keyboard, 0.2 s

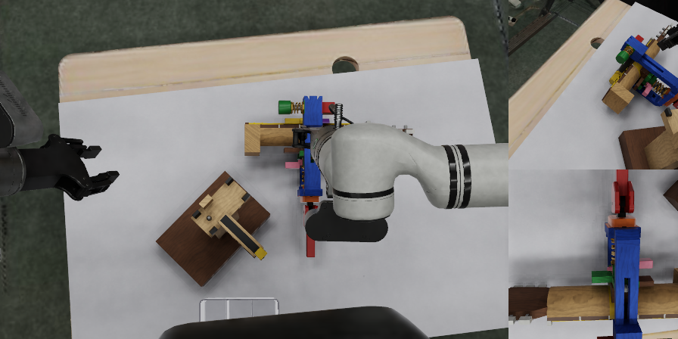R 97 825 217, -1 93 38, -100 -1 0, 38. L -206 736 150, 48 85 22, 60 -13 -79, 38. Camera 1018, 0 98 19, 100 0 0

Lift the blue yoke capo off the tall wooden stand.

esc
